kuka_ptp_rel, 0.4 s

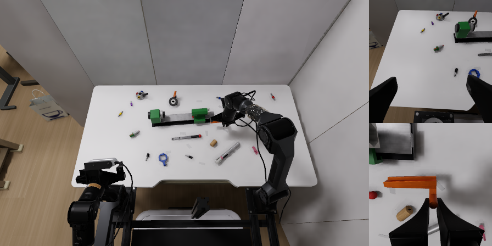R joints 21 114 -75 -3 55 15, 349 -176 77, 0 -1 -100, 14 -99 1, 10. L joints -2 0 -28 4 71 -6, 89 320 245, 77 4 -64, 7 -100 2, 100. Camera -126 32 1012, 46 0 -89, 0 -100 0

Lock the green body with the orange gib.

R: PTP_REL {A1 0.40, A2 5.42, A3 -1.23, A4 -0.57, A5 -4.45, A6 2.14}
R: GRIP(0.0)
